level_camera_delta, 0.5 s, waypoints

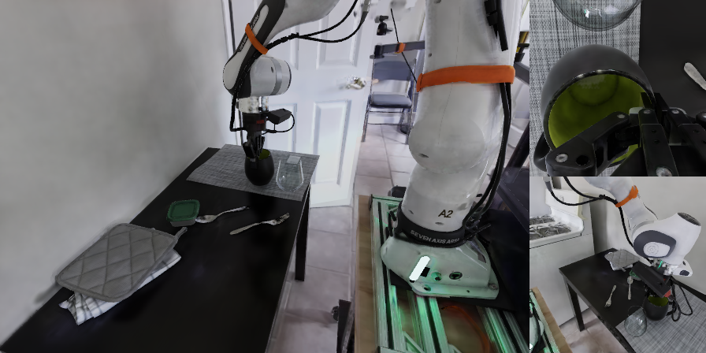R -52 430 760, -5 98 -20, -34 -21 -92, 7. Camera 534, -2 53 85, 100 4 0

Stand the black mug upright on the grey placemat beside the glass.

R489505510501497502493
